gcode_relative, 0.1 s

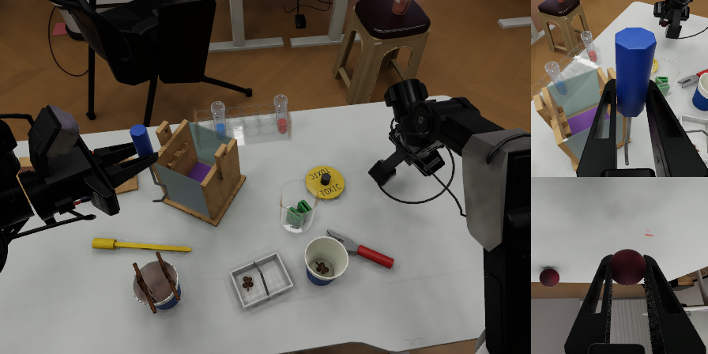R 486 -391 48, 30 -40 -87, 90 42 12, 22. L 393 129 295, 48 -86 -19, -88 -48 0, 20. Camera 74 13 688, 54 -9 -84, -16 -99 0

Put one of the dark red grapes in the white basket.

T1 G91 G1 X-7.3 Y9.2 Z6.4 A1.0 B-0.4 C1.3 S19.6
T2 G91 G1 X0.0 Y0.0 Z0.0 A0.0 B0.0 C0.0 S0.0
